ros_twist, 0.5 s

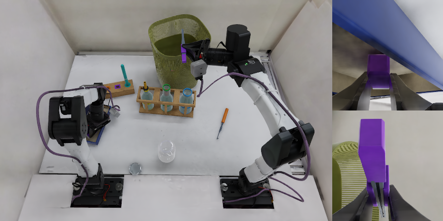R 402 -44 390, 26 95 -17, 22 11 97, 14. L 238 375 23, -24 21 -95, -67 -74 0, 15. Camera -167 14 940, 50 1 -87, 0 -100 -1

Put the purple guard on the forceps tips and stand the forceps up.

right_twist: {linear: {x: -0.229, y: 0.052, z: -0.052}, angular: {x: -0.37, y: -0.09, z: 0.18}}
right_gripper: {position: 0.000}
left_twist: {linear: {x: -0.016, y: -0.041, z: 0.104}, angular: {x: -0.14, y: 0.03, z: 0.17}}
left_gripper: {position: 0.000}
